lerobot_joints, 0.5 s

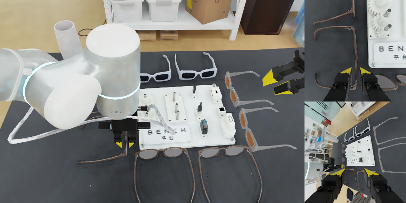R joints 64 7 -47 139 -26 53 36, 517 -252 265, 25 60 -76, 0 -78 -62, 44. L joints -28 -46 23 104 40 38 -44, 497 108 51, 0 6 -100, 3 -100 -6, 18. Camera 110 35 685, 65 -1 -76, -1 -100 0
{"right_j1.pos": 63.6, "right_j2.pos": 7.2, "right_j3.pos": -47.1, "right_j4.pos": 139.1, "right_j5.pos": -25.9, "right_j6.pos": 53.0, "right_j7.pos": 36.4, "right_grip.pos": 52, "left_j1.pos": -27.9, "left_j2.pos": -46.5, "left_j3.pos": 23.1, "left_j4.pos": 103.8, "left_j5.pos": 39.9, "left_j6.pos": 38.0, "left_j7.pos": -43.6, "left_grip.pos": 21}

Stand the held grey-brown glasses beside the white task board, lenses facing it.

{"right_j1.pos": 63.6, "right_j2.pos": 7.2, "right_j3.pos": -47.1, "right_j4.pos": 139.1, "right_j5.pos": -25.9, "right_j6.pos": 53.0, "right_j7.pos": 36.4, "right_grip.pos": 52, "left_j1.pos": -29.4, "left_j2.pos": -44.7, "left_j3.pos": 22.6, "left_j4.pos": 103.5, "left_j5.pos": 38.9, "left_j6.pos": 35.3, "left_j7.pos": -43.1, "left_grip.pos": 23}
